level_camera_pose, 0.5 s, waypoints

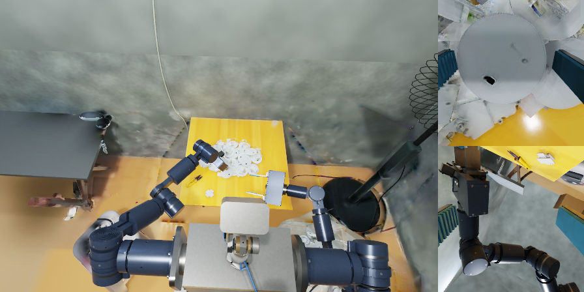R 157 1172 563, -94 19 28, -17 42 -89, 81. L 16 1272 737, 35 91 22, 64 -6 -77, 80. Camera 1312, 0 83 56, 100 0 0
R539793391406519528483542411081 L504818434535591522564494423080

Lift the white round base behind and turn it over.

R539793391406519528483542411082 L504818434535591522564494423054
